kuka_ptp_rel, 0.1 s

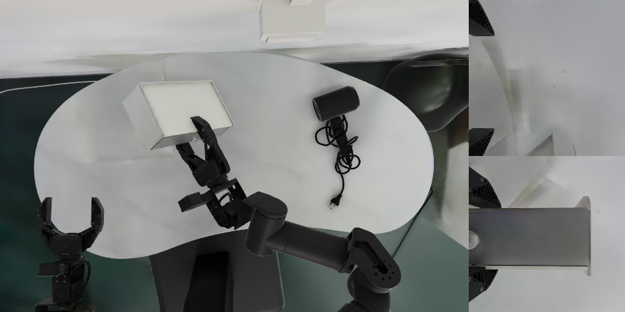R joints -35 -55 70 -125 -30 27 -36, 500 -71 180, 88 39 -27, 47 -69 55, 68. L joints 46 15 7 -148 12 22 0, 374 235 207, 96 -12 -25, -13 -99 -4, 108. Camera 570 -206 1166, -16 3 -99, -12 -99 -1

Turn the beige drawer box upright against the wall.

R: PTP_REL {A1 3.40, A2 0.87, A3 -2.85, A4 1.45, A5 -6.36, A6 -7.16, A7 -0.40}
R: GRIP(26.8)
